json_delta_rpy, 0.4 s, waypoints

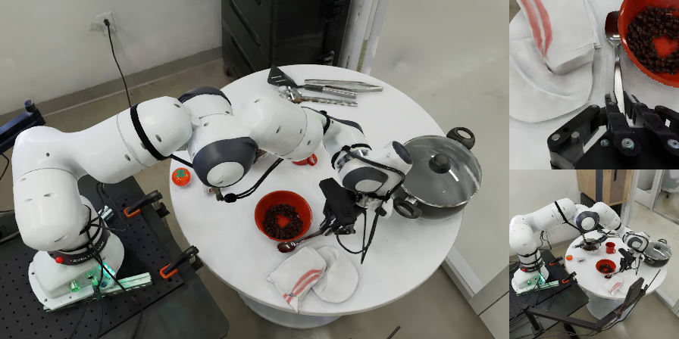R 563 -224 35, -46 12 -88, 22 98 2, 15. Camera 48 -615 1272, 32 45 -83, 82 -57 0

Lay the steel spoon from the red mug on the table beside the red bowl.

{"arm": {"position": {"x": 1.8, "y": -3.2, "z": -5.0}, "rotation": {"roll": -1.2, "pitch": 0.1, "yaw": 0.0}, "grip": 0.00}}
